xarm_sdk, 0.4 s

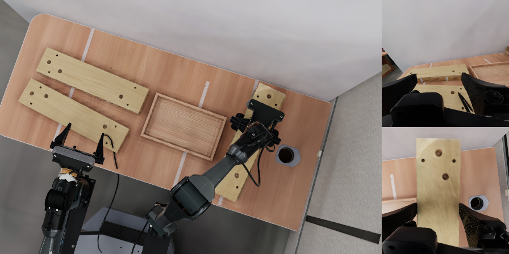R 375 -330 114, 24 -3 -97, -12 -99 0, 91. L 181 160 159, 96 6 -26, 3 -99 -14, 100. Camera 137 -197 1521, 12 4 -99, 33 -94 0
right.set_servo_cartesian([374.6, -330.4, 114.4, -179.9, -14.2, -6.8])
right.set_gripper_position(777)
left.set_servo_cartesian([180.9, 160.4, 159.0, -151.3, -72.5, -26.0])
left.set_gripper_position(850)

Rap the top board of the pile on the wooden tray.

right.set_servo_cartesian([366.2, -291.9, 158.8, -180.3, -24.2, -5.7])
right.set_gripper_position(431)
left.set_servo_cartesian([188.1, 154.4, 170.7, -131.3, -63.0, -50.3])
